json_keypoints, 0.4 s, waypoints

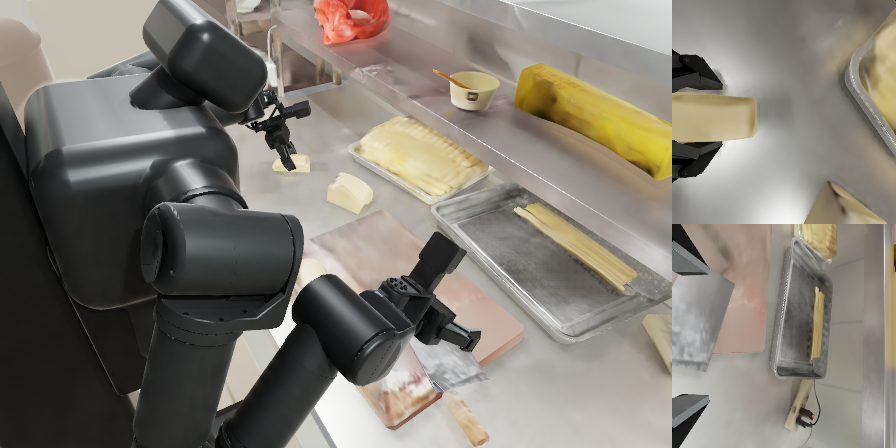R 356 -216 192, 79 15 -59, 17 -99 -1, 107. L 425 599 22, 34 -19 -92, -50 -87 0, 54. Camera -68 -596 818, 37 68 -63, 88 -47 0
{"right": {"points": [260.3, -233.1, 263.0, 344.9, -153.2, 193.2, 366.5, -278.0, 191.5]}, "left": {"points": [384.0, 621.5, 132.7, 406.2, 566.5, 22.0, 443.2, 630.8, 22.3]}}

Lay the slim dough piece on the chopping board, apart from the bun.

{"left": {"points": [383.7, 620.6, 131.5, 412.5, 576.6, 21.0, 436.2, 617.9, 21.0]}}
